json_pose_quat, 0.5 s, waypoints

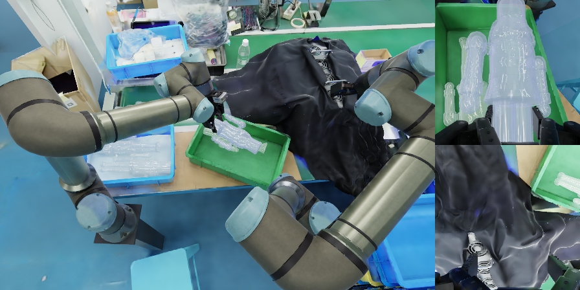R 375 -440 406, 45 3 -89, 0 100 3, 88. L 372 -13 188, -34 -32 -89, -85 50 15, 49. Camera -165 -13 1011, 48 0 -88, 3 -100 2
{"right": {"position": [0.375, -0.440, 0.406], "rotation": [0.229, 0.005, 0.973, 0.016], "gripper": 0.088}, "left": {"position": [0.372, -0.013, 0.188], "rotation": [0.233, 0.496, -0.835, 0.051], "gripper": 0.049}}

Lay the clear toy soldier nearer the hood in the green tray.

{"left": {"position": [0.299, -0.053, 0.167], "rotation": [0.225, 0.612, -0.754, 0.079], "gripper": 0.009}}
